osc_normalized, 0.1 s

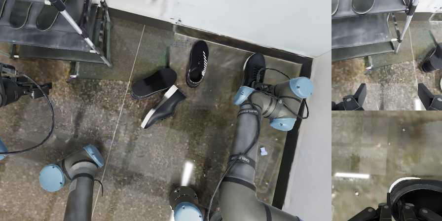R 595 -474 116, -4 20 -98, 100 5 -3, 13. L 374 359 422, 47 -2 -88, 1 -100 3, 88. Camera 336 -112 1079, 9 3 -100, 27 -96 0

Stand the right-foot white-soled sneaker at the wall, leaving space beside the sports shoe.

[0.011, -0.002, -0.014, 0.007, 0.005, 0.002, 1.00, 0.000, 0.000, 0.000, 0.000, 0.000, 0.000, -1.00]
